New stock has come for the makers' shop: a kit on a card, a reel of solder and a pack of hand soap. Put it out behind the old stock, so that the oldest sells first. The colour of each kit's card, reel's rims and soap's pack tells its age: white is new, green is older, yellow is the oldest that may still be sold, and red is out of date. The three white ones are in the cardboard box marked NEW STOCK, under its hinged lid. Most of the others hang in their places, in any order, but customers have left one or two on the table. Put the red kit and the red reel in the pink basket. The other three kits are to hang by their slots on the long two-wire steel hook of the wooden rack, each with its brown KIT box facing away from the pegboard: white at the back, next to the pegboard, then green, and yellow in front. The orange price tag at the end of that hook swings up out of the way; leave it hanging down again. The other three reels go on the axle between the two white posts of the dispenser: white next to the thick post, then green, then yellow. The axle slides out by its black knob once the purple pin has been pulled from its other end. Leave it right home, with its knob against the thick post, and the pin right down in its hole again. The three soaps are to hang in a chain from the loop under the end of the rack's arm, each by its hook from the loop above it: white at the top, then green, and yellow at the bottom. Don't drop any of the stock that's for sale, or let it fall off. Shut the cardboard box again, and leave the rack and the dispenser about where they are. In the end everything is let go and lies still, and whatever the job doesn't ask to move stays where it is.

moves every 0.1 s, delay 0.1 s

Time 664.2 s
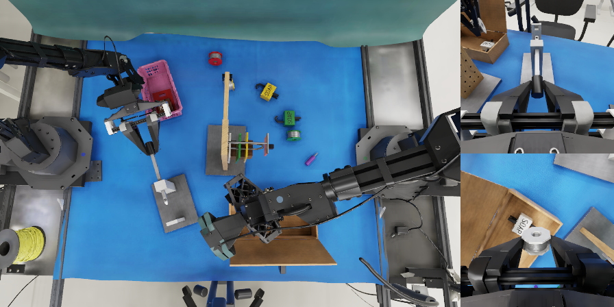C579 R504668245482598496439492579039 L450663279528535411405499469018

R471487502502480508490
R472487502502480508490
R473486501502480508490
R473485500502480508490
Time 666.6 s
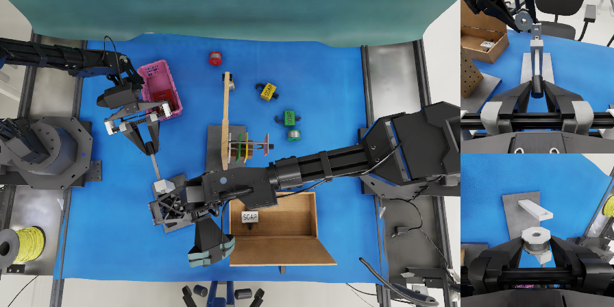C579 R467659246458589483416454472039 L450663279528535411405499469018

R497490498498501503490
R497490498498501503490
R498490498
R498490498
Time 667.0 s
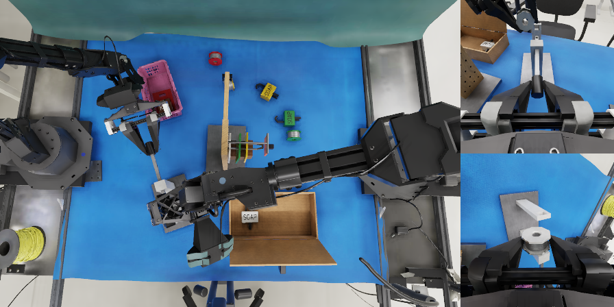C579 R467658245457588483416453472039 L450663279528535411405499469018

R499490499
R499490499
R498490499
R499490499
R498490498
R499490499
R499490498
R499490498
R499490498
R499490499
R498490499
R499490499
R499492500
R499491499
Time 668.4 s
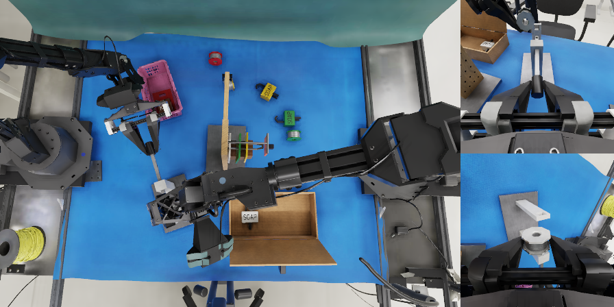C579 R467658245456588483416453472039 L450663279528535411405499469018

R500492499
R499491499
R499490499
R500492499
R499491499
R498486500
R498480500
R497480500
R497484501
R498489500
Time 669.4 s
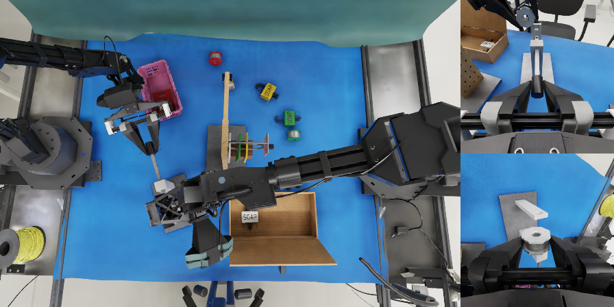C579 R467656245457589482416454472039 L450663279528535411405499469018

R499494500
R500497500
R501500500
R502500500
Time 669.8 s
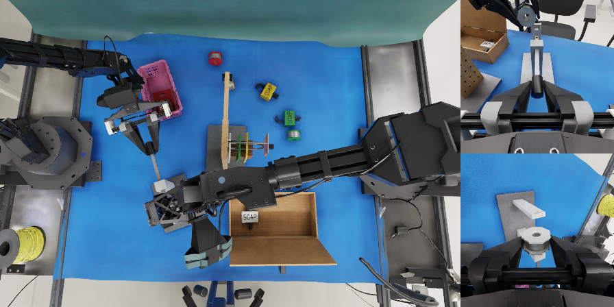C579 R466656245455588482417452472039 L450663279528535411405499469018

R503499500
R503498500
R502497500
R502497500
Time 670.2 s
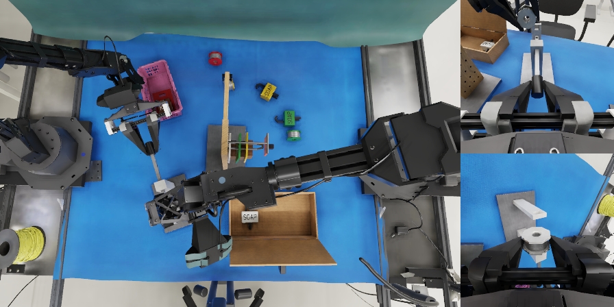C579 R466657245455588482417452473038 L450663279528535411405499469018

R502496500
R502496500
R502496500
R502496500
R502496500
R502497500
R501497499
R500498500
hold
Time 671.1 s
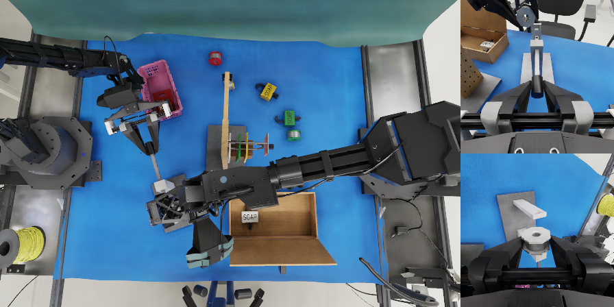C579 R466656245455587482417452473038 L450663279528535411405499469018

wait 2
R498501499
R496503498
R495503498
R494507497
R494509496
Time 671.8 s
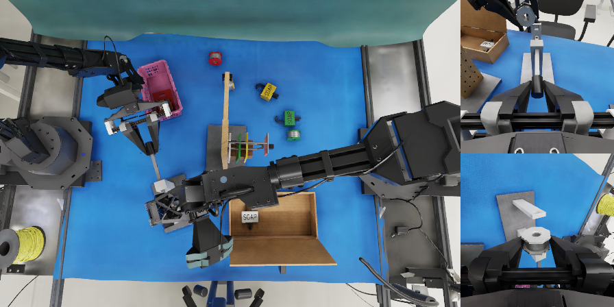C579 R466656245454587482417451473038 L450663279528535411405499469018

R494511495
R493513496501499499490
R493513495
R494512495
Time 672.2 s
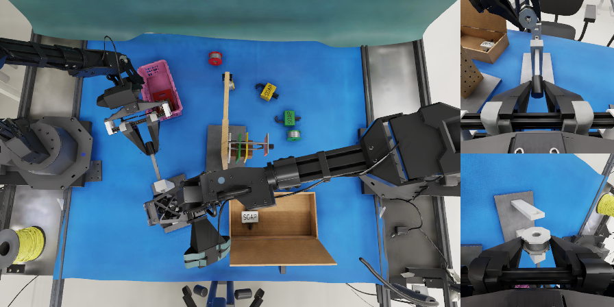C579 R465658245455587482417451474038 L450663279528535411405499469018

R494513496
R493513495501500499490
R493513494
R494513494
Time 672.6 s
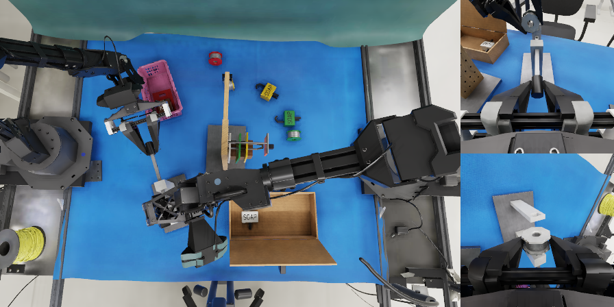C579 R464660245455588483416452474038 L450663279528535411405499469018

R494513493501499498490
R495513493
R495513494
R495513493
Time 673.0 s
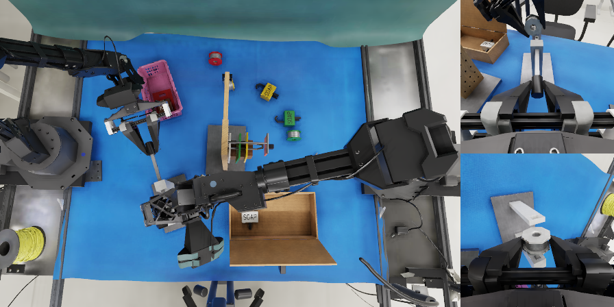C579 R462662244456588483416453474038 L450663279528535411405499469018

R496514493
R496510493
R497508494
R498508495
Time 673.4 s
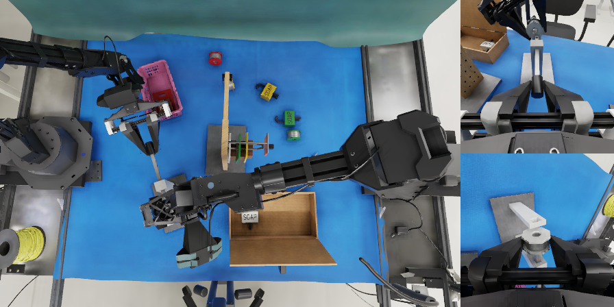C579 R462663244456588483416453474038 L450663279528535411405499469018

R498508497
R499508496
R499508496
R499509496
